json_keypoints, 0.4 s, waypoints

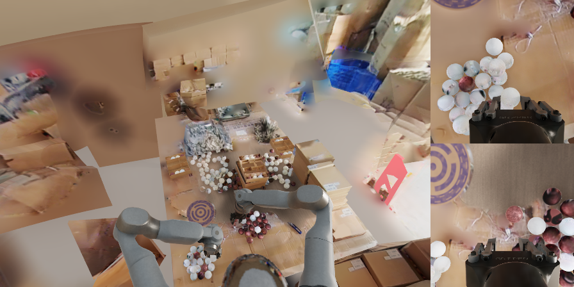R 481 -70 67, -1 11 -99, 18 -98 -11, 41. L 299 81 76, 1 1 -100, -18 -98 -1, 36. Camera -51 68 1310, 70 -4 -71, -8 -100 -2
{"right": {"points": [482.0, -83.6, 186.2, 475.4, -40.5, 70.3, 486.6, -100.3, 63.6]}, "left": {"points": [298.7, 80.7, 195.9, 294.2, 53.8, 75.7, 304.6, 108.9, 76.1]}}

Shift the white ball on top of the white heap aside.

{"right": {"points": [494.8, -97.3, 187.5, 488.9, -59.8, 69.7, 500.1, -119.4, 65.8]}, "left": {"points": [300.8, 73.4, 191.5, 297.4, 51.9, 71.4, 305.6, 95.7, 71.6]}}
